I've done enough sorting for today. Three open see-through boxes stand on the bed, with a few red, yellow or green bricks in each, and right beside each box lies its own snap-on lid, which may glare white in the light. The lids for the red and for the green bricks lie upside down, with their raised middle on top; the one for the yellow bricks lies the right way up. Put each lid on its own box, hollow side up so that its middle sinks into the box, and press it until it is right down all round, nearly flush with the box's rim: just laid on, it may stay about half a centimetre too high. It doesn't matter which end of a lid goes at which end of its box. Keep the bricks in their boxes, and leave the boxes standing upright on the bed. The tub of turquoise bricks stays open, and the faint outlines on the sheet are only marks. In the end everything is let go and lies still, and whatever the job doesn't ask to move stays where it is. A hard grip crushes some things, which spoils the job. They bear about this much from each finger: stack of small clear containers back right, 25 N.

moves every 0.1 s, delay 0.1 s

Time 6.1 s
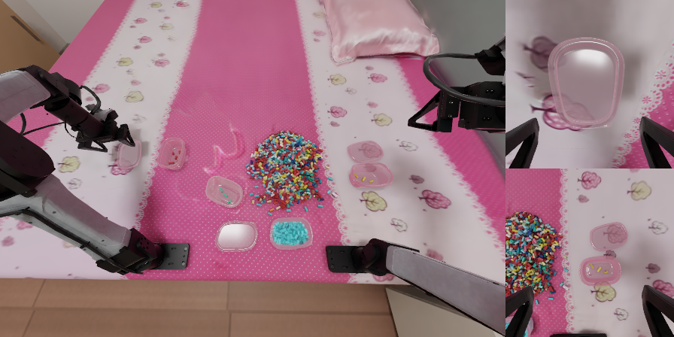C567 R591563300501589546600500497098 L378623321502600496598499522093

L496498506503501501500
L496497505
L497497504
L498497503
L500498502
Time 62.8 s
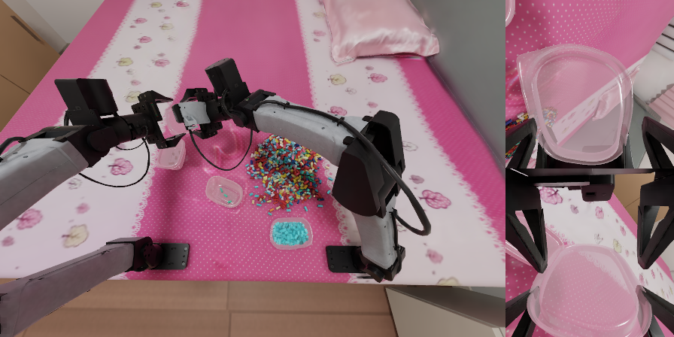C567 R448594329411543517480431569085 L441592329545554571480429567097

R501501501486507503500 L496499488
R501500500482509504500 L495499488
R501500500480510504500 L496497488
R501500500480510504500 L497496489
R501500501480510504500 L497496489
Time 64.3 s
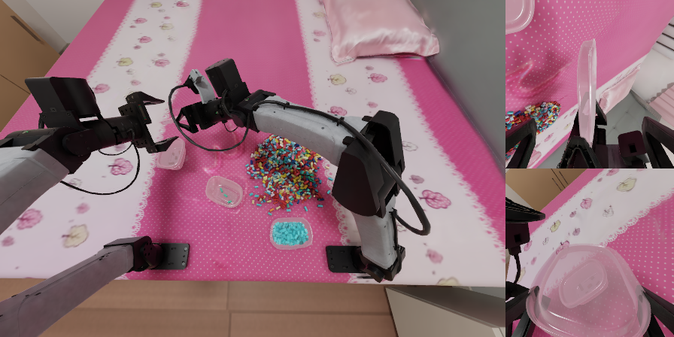C567 R447594329411543518543562565085 L439590324545556570480430569097

R501500501427535515500
R501499501427535515500
R501500501427535515500
R501499501428535515500
R501499502428535515500
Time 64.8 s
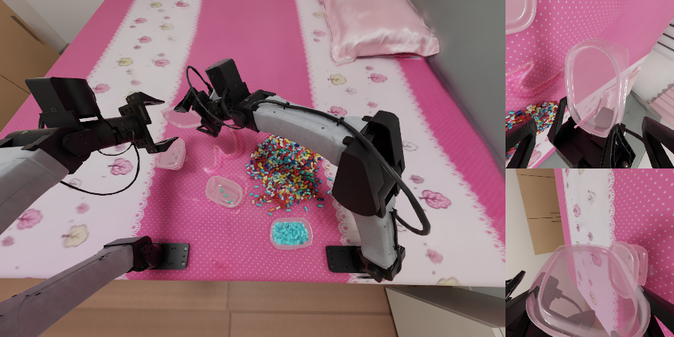C567 R447594329412544518539588474085 L439590324545556570480430569097

R501499502448526511500
R501500502468516507500
R501499502484509504500
R501499502493505502500
R500500502497503501500
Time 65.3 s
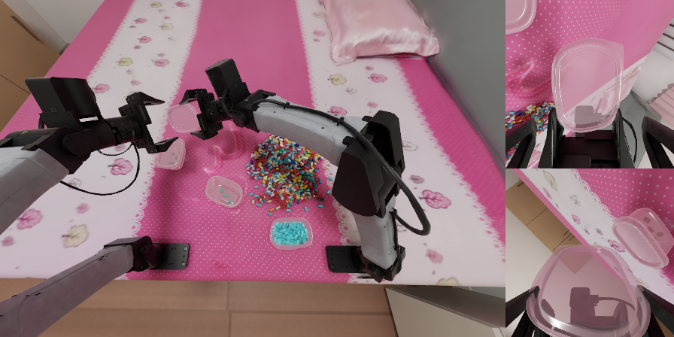C567 R447594329412544517522570432085 L439590324545556570480430569097

R501500502
R501500502
hold
L494506504
L489512509
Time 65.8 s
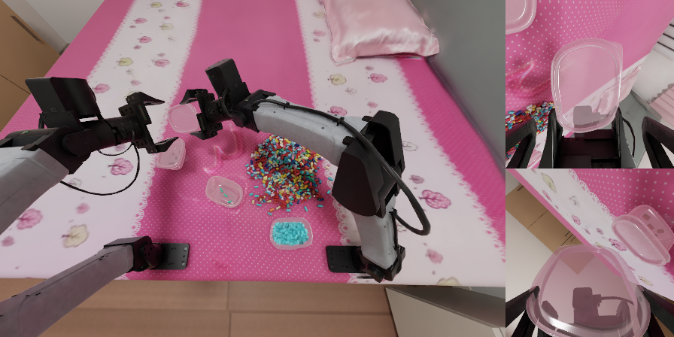C567 R447594329412544517520568430085 L438590324545556570480430569097

L487518513
R500498501 L488523516500501501500
R500498501 L491525517
R500498501 L492525517
R500498500 L498525518500503501500
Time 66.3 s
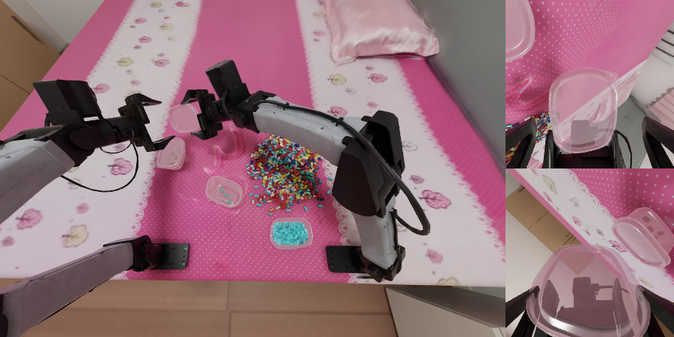C567 R448595330412544518520569430085 L433596329543556570479430569097

R500498500 L503524518500503501500
L513513512501503500500
L520502506
L526495501
L524494497
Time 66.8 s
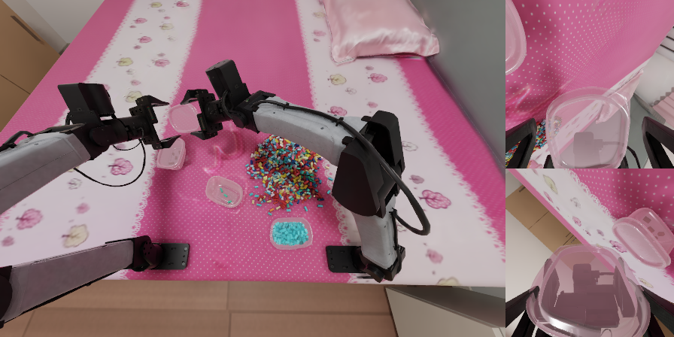C567 R448595330412544518520569431085 L437600333546556568483430569097

L518493496
L514495497499497500500
L507501498498496500500
L502504499497497500500
L499504499498497500495
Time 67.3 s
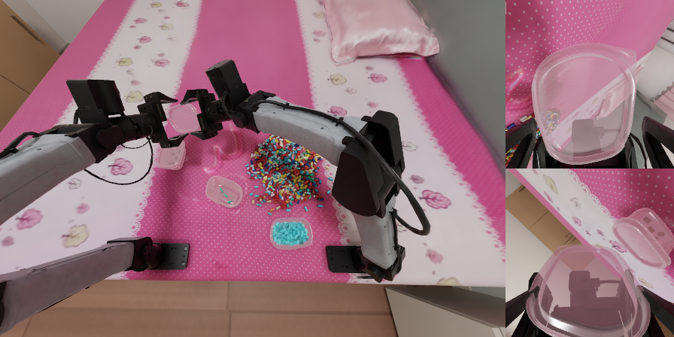C567 R448595330412544518520569431085 L443596332546555569483429568097

L500504499498498500495
L500504499498498500492
L500503499499498500492
L500503499499498501492
L500502500500499501492
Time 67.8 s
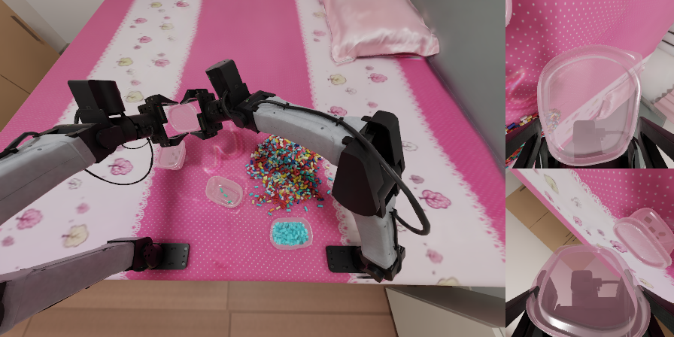C567 R448595330412544519520570431085 L443597332546556569482430569088

L500502500500499500495
L500502499500500500495
R500499499499500500514 L500501500500500500506
R500499499499500500513 L500501500
R500499500500500500509
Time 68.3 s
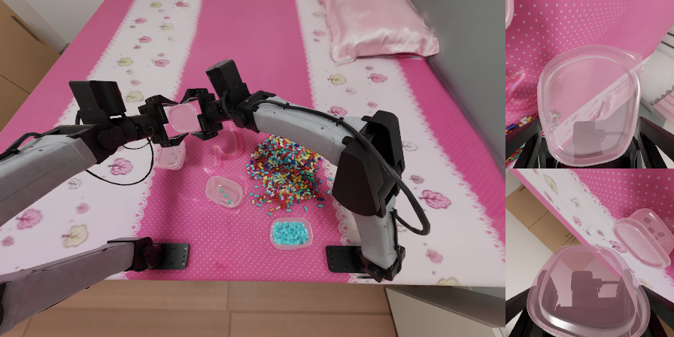C567 R448595330412544518520570431097 L442597332544557569482430569088

hold
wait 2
R507496498
R513492497
R525487494
R534479492
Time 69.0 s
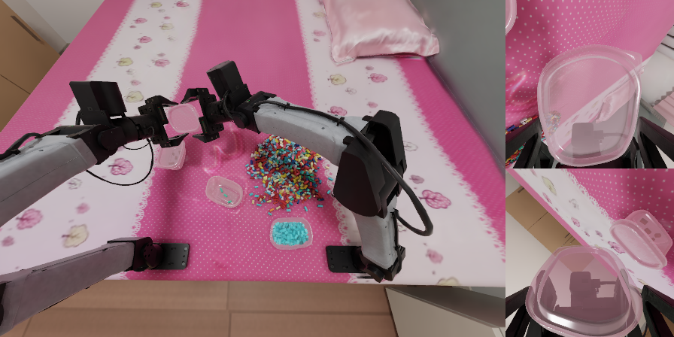C567 R450596329413546518521568430097 L443598332544557569482430569088

R540471491 L505500492499507504500
R541468490502499502500 L508502484497513507500
R530476490502498502500 L509502483496513507500
R531485488504496496500 L511499481496516508500
R535493486505494491500 L512497479497518509500
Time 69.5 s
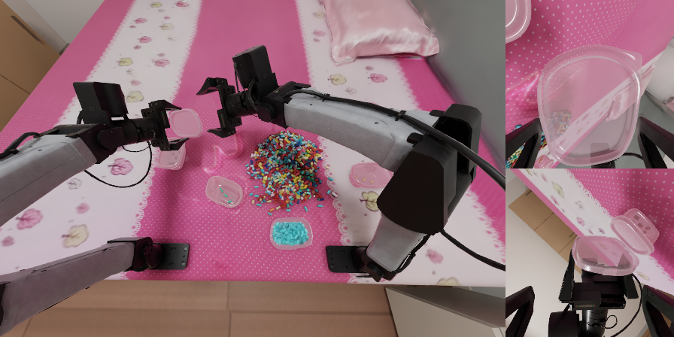C567 R465585328412544521518570431097 L444600328547562563493432573088

R536498485505494489500 L511496479497518509500
R541497484506493487500 L511498478496518509500
R544497484506493486500 L511499477495517509500
R548498483506492484500 L511500477495518509500
R537502484504493487500 L508500481496514507500
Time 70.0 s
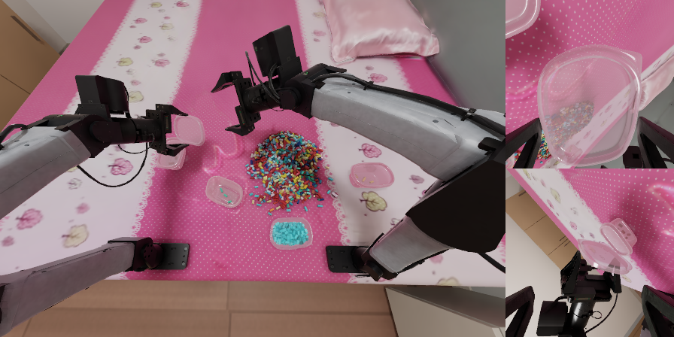C567 R479581325418554520532571437097 L448600322551569551515435574088

R537503483504493486500 L507501481496514507500
R539502482505492485500 L508502480495515508500
R546499482506492484500 L510501478494516508500
R536496485506494488500 L507501483495513507500
R539493488507495487500 L505504482494513508500
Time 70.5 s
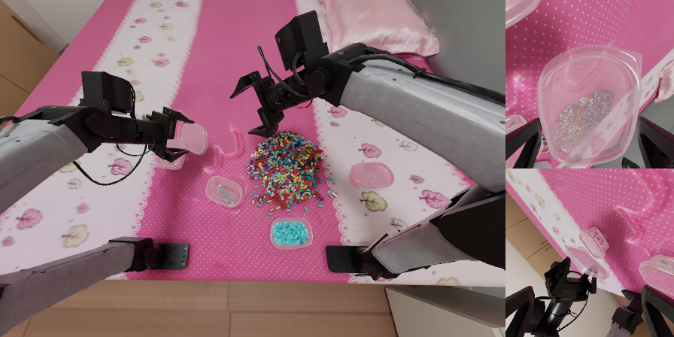C567 R494581321426565517547568444097 L452599316552575541533438571088

R540494487508494486500 L505507480493513509500
R546494486508493484500 L506507479493515510500
R537494488507494487500 L503506483494512508500
R539493488507494487500 L502506482494512509500
R541494487507494486500 L502507481493513510500
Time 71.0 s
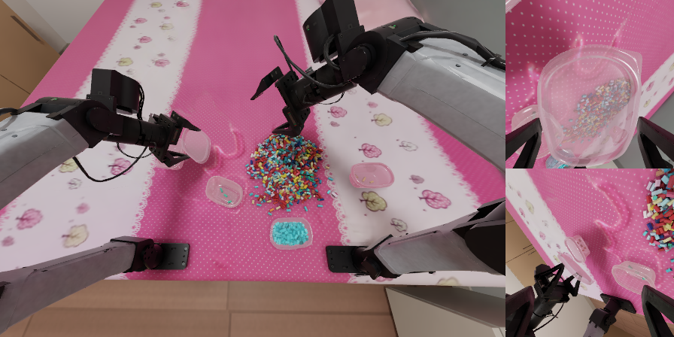C567 R507578318435573519559565452097 L454601310551580530548444567088

R547494485507493484500 L505506479493515511500
R537493488506494487500 L502506483493511509500
R538493487506494486500 L501507481493511509500
R541494486506493485500 L501507480493512510500
R547495484507493483500 L503506478493514511500
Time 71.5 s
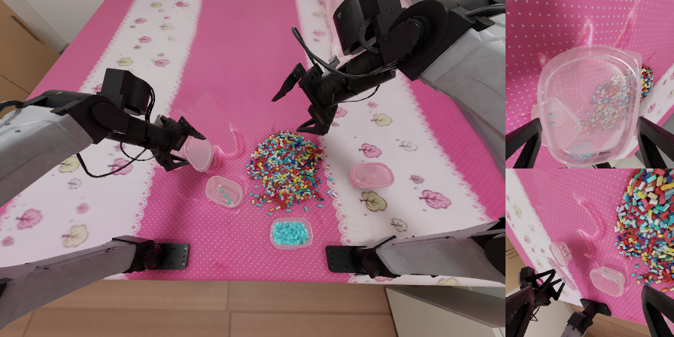C567 R521576315445581521571558460097 L457602304548586519563451560088

R538494487506494487500 L501505483493511509500
R539493486506494486500 L500505482493511510500
R541494486506493485500 L500506480493512511500
R547495485506493484500 L502506477492515512500
R538495487505494487500 L500505481493511510500
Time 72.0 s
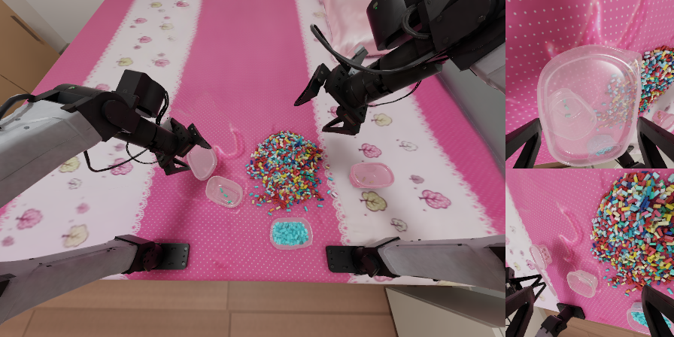C567 R536573312456586525581550469097 L461603298541591509577460550088

R538494486505494486500 L498506482493511510500
R539495486505493485500 L498506480493512511500
R545494485506493484500 L500506478492514512500
R537495487505494487500 L499505482493511510500
R538495486505494486500 L498505482493511510500
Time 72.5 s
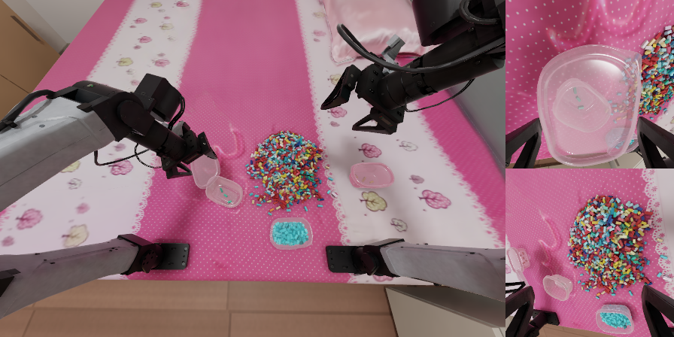C567 R552570310468590531589540476097 L464605293534594500587468539088

R539496485504493485500 L497506481493512511500
R545497485504492483500 L499507479492514512500
R536498487503494486500 L497506483493511511500
R535498486503493486500 L494504488497519508500
R538498485503493485500 L492501492502529505500
